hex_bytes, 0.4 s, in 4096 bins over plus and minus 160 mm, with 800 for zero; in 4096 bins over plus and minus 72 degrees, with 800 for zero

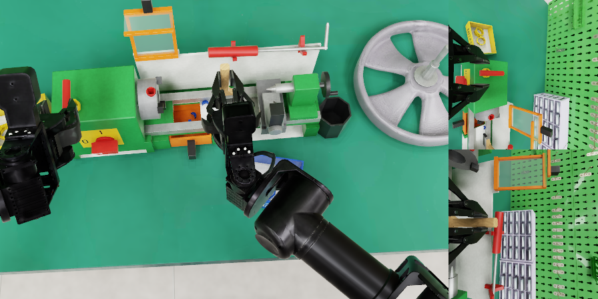R 2 896 466, -12 14 98, 99 2 12, 17. L -267 804 366, -6 63 78, 100 -1 9, 36. Camera 1089, 0 94 35, 100 0 0

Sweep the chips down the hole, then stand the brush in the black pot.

7967FC83B7FF7F67F3FFF800800800800800800A6C
